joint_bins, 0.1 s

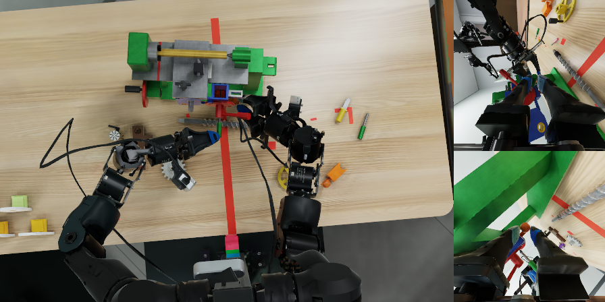R joints 20 -7 19 59 74 -29 -52, 395 -50 118, 60 64 -48, -69 11 -72, 18. L joints -39 -35 67 61 48 16 -49, 316 14 163, 16 -94 -31, -5 31 -95, 11. Camera 175 0 1470, 8 -1 -100, -9 -100 0

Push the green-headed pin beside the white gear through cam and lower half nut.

128 128 128 128 128 128 128 0 127 130 128 125 128 128 126 0
